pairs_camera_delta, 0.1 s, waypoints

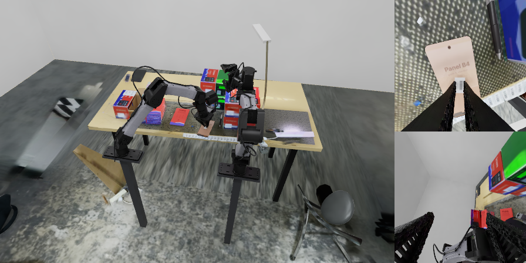R 137 -301 1277, -55 -56 62, 15 67 73, 94. L 54 -37 1486, 20 67 71, 83 27 -49, 15. Camera 976, 0 -75 -66

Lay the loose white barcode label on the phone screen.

R: position x=-1 y=+0 z=-1 rotation rx=-0.2 ry=-0.1 rz=+0.6 grip=+1 | L: position x=-2 y=-2 z=-1 rotation rx=-0.8 ry=-0.8 rz=+1.0 grip=+5
